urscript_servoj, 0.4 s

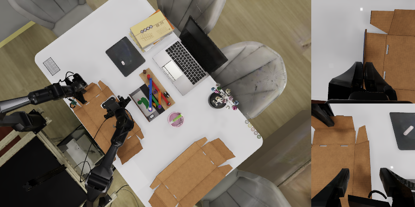R joints 27 132 -112 44 53 -78, 423 74 77, 4 67 -74, 100 -2 3, 56. L joints -14 99 -59 9 44 -20, 326 239 59, 24 4 -97, -3 -100 -5, 2. Camera 533 -142 1063, 6 7 -100, 77 -64 0
servoj([0.4629, 2.3103, -1.9606, 0.7669, 0.9234, -1.3665]) # right
rq_move(97) # right
servoj([-0.2410, 1.7356, -1.0277, 0.1613, 0.7697, -0.3452]) # left
rq_move(248) # left

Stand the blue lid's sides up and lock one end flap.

servoj([0.4609, 2.3569, -1.9771, 0.7854, 0.9364, -1.3776]) # right
rq_move(99) # right
rq_move(255) # left
